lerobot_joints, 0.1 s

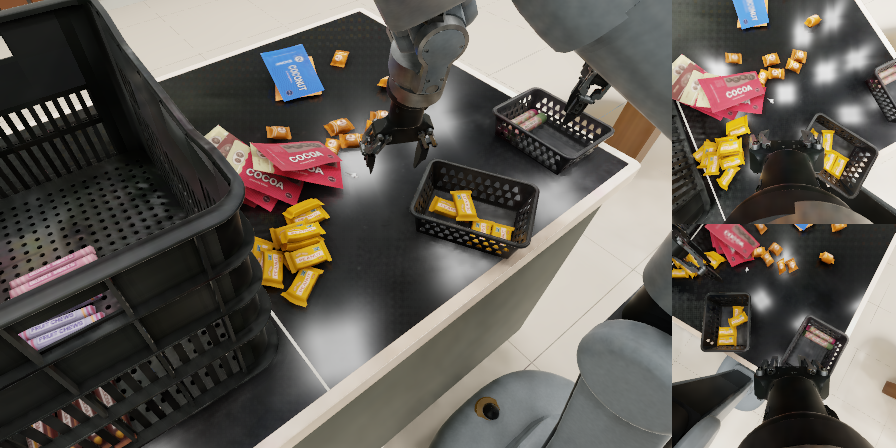R joints 72 38 -122 130 136 -39 31, 344 -204 137, 17 11 -98, 50 -87 -1, 43. L joints -57 -63 117 -108 -151 29 -26, 453 114 101, 19 -9 -98, -44 -90 0, 77. Camera 51 535 626, 52 -39 -76, -60 -80 0
{"right_j1.pos": 71.6, "right_j2.pos": 37.8, "right_j3.pos": -122.2, "right_j4.pos": 130.3, "right_j5.pos": 135.8, "right_j6.pos": -38.9, "right_j7.pos": 30.7, "right_grip.pos": 43, "left_j1.pos": -56.8, "left_j2.pos": -62.5, "left_j3.pos": 117.0, "left_j4.pos": -108.3, "left_j5.pos": -150.9, "left_j6.pos": 29.3, "left_j7.pos": -26.1, "left_grip.pos": 75}

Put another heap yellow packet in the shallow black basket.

{"right_j1.pos": 71.6, "right_j2.pos": 37.8, "right_j3.pos": -122.2, "right_j4.pos": 130.3, "right_j5.pos": 135.8, "right_j6.pos": -38.9, "right_j7.pos": 30.7, "right_grip.pos": 43, "left_j1.pos": -56.1, "left_j2.pos": -53.0, "left_j3.pos": 126.2, "left_j4.pos": -103.1, "left_j5.pos": -149.7, "left_j6.pos": 21.3, "left_j7.pos": -25.2, "left_grip.pos": 76}
